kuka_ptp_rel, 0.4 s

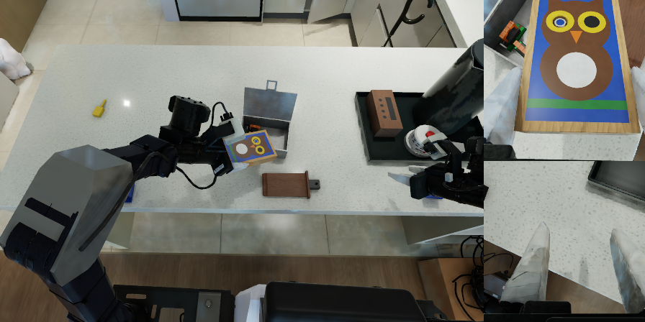R joints -6 95 -45 4 24 -20, 338 -289 107, 52 37 -77, 42 -90 -15, 44. L joints -21 109 -63 0 -29 38, 369 99 124, 33 -67 -66, -92 -39 -7, 76. Camera 72 74 691, 43 2 -90, 4 -100 0

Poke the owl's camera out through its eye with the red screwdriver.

R: PTP_REL {A1 -1.69, A2 -2.11, A3 -3.58, A4 5.69, A5 -9.36, A6 10.73}
R: GRIP(45.0)
L: PTP_REL {A1 -9.61, A2 7.08, A3 -11.72, A4 3.35, A5 22.23, A6 -9.03}
L: GRIP(36.3)
